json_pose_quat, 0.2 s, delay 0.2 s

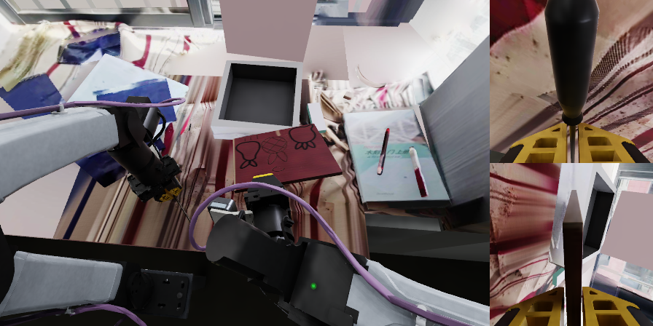R 207 -10 140, 86 15 -49, 46 19 87, 8. L 207 201 33, -15 -18 -97, 64 -76 4, 3. Camera 54 -5 571, 41 7 -91, 8 -100 -4
{"right": {"position": [0.207, -0.010, 0.140], "rotation": [0.345, 0.519, 0.690, 0.368], "gripper": 0.008}, "left": {"position": [0.207, 0.201, 0.033], "rotation": [0.057, 0.934, 0.338, -0.103], "gripper": 0.003}}

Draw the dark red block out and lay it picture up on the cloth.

{"right": {"position": [0.198, -0.001, 0.122], "rotation": [0.296, 0.531, 0.706, 0.364], "gripper": 0.000}, "left": {"position": [0.198, 0.203, 0.033], "rotation": [0.045, 0.932, 0.340, -0.118], "gripper": 0.000}}
